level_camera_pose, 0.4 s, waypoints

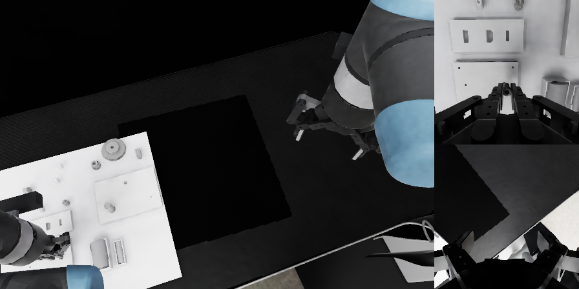R 180 473 235, 1 100 -3, 93 -1 -38, 85. L -349 713 95, 0 100 0, 95 0 30, 11. Camera 775, 0 90 44, 100 0 0
R545618309501600497593499462085 L413678274500600500595500530011

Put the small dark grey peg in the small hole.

L412680273500600500595500530000
